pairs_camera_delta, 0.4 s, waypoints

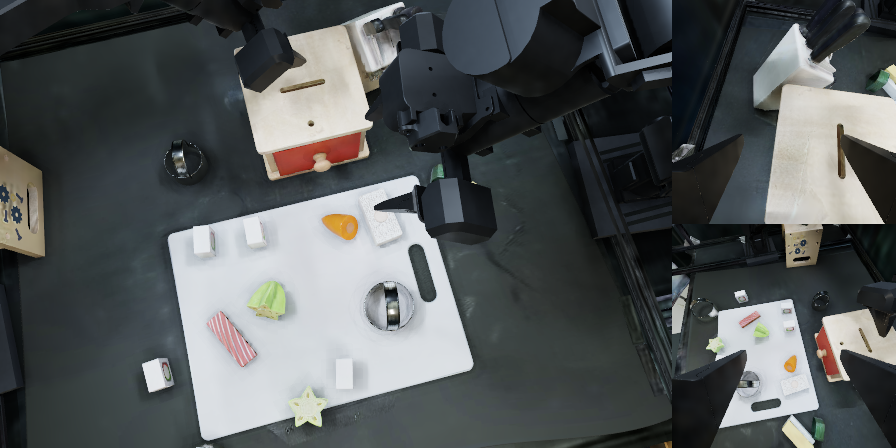R 42 -59 466, -66 26 71, -8 -96 28, 86. L -63 -237 633, 57 3 82, 35 89 -28, 86. Camera 704, 0 -24 -97

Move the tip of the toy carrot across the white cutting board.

R: position x=-34 y=+35 z=+110 rotation rx=-2.3 ry=+25.6 rz=+7.6 | L: grip=+1
